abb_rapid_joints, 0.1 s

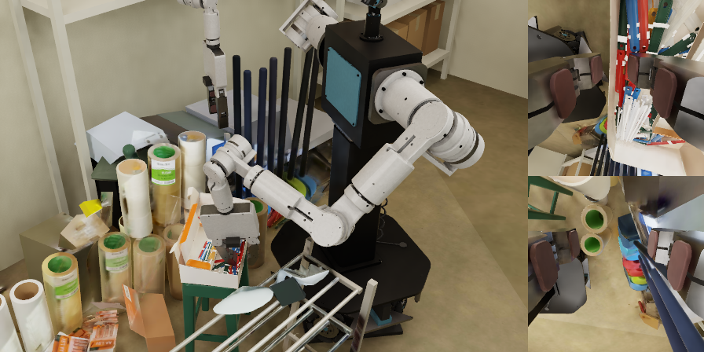R joints 45 47 -45 -97 122 78 38, 352 -445 661, -2 0 -100, -2 -100 0, 101. L joints -131 -93 141 -80 -50 104 -127, 442 107 454, -23 -22 -95, 89 -43 -12, 47. Camera 862 1478 1755, -28 -78 -56, -94 34 0
T_ROB_R: MoveAbsJ [45.3,47.4,-44.9,-97.3,121.5,78.2,37.6], vmax, fine, tool0;
T_ROB_R: g_MoveTo 101.0;
T_ROB_L: MoveAbsJ [-131.2,-93.1,141.0,-80.0,-49.7,104.1,-126.8], vmax, fine, tool0;
T_ROB_L: g_MoveTo 46.8;

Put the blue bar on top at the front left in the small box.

T_ROB_L: MoveAbsJ [-131.8,-93.3,140.8,-80.3,-50.0,105.1,-128.1], vmax, fine, tool0;
T_ROB_L: g_MoveTo 46.2;
